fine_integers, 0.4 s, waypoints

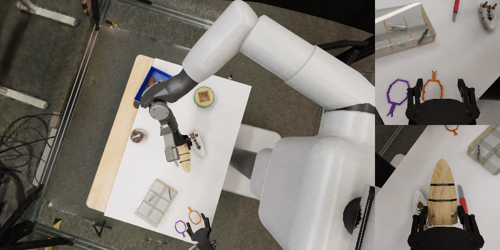R 341 -1 134, -40 52 -76, 86 50 -11, 58. L 204 290 87, 53 -55 -65, -65 -75 11, 70. Camera 325 -62 927, 2 -6 -100, -97 -25 -1
34091,-113,13423,-12623,-21082,-3357,5837,20441,28975,8749,24125,-8296,10431,6964

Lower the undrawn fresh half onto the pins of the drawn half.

34262,-742,11673,-11977,-23362,-2731,1738,18966,30896,6740,25384,-9610,9787,7006
